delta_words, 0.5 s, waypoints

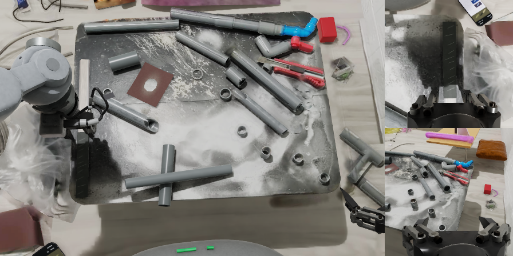R 333 861 184, -28 60 75, 94 1 34, 97. L -249 973 309, 0 100 -4, -100 0 -5, 41. Camera 986, 0 95 32, 100 0 0

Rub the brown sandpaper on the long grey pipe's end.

R left 58 down 7 near 15 tipaway 7 ccw 10 tipleft 6 close 8 L right 4 up 53 away 3 tipnear 3 ccw 11 tipright 2 open 1
